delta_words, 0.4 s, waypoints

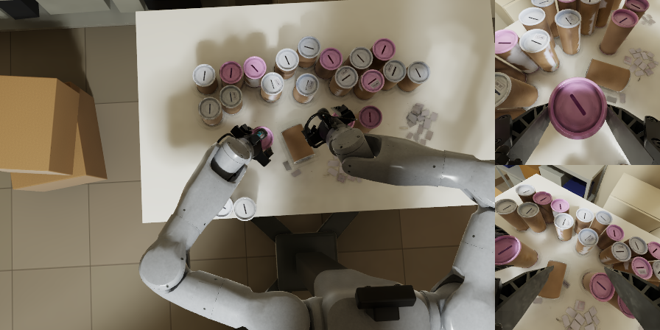R 204 1283 253, -17 84 52, 84 -14 52, 82. L 34 1371 199, 35 87 34, 69 0 -72, 69. Camera 1490, 0 100 9, 100 0 0

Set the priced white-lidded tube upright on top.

R right 20 down 15 near 25 tipaway 7 ccw 24 tipright 14 open 1 L left 1 tipright 1 close 10
